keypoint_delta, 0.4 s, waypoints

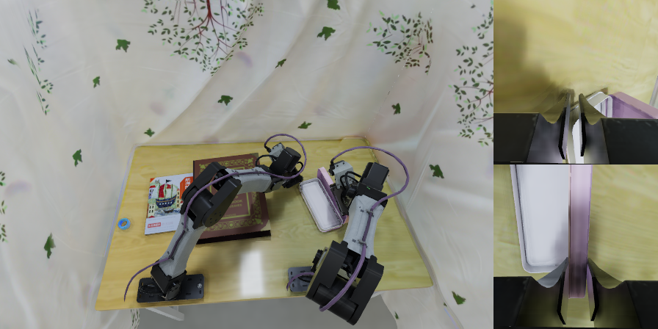R 290 819 392, -7 84 54, 94 -13 33, 19. L 172 886 538, 45 67 58, 77 -63 13, 10. Camera 908, -2 83 56, 100 3 0

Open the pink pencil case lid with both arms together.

R506497501487500492478506492 L501499501502499499494505497
